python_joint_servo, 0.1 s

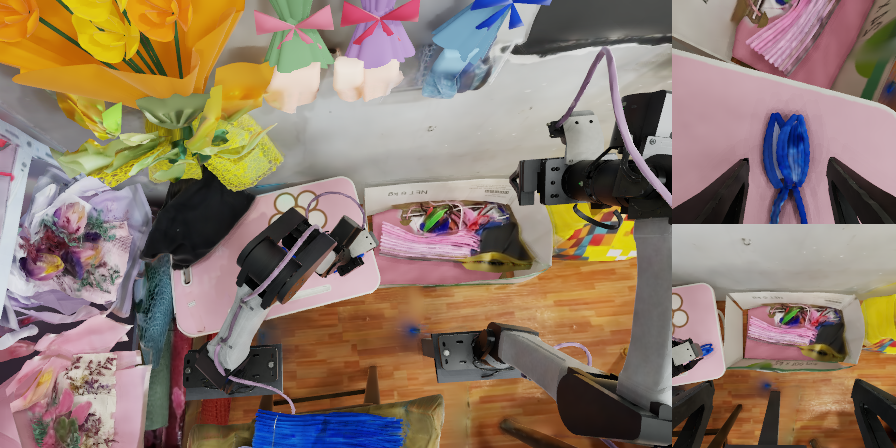R joints -12 75 90 -78 -6 -12, 281 -318 492, 46 0 -89, 2 -100 0, 90. L joints -44 137 52 18 8 19, 267 -12 55, 19 -37 -91, -90 -43 -1, 50. Camera 59 36 1029, 29 -1 -96, -6 -100 -1
right.servo_j([-0.211, 1.313, 1.566, -1.359, -0.101, -0.208])
right.gripper.move(0.090)
left.servo_j([-0.762, 2.390, 0.911, 0.317, 0.142, 0.336])
left.gripper.move(0.050)

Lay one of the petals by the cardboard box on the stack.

left.servo_j([-0.764, 2.410, 0.916, 0.331, 0.144, 0.337])
left.gripper.move(0.051)
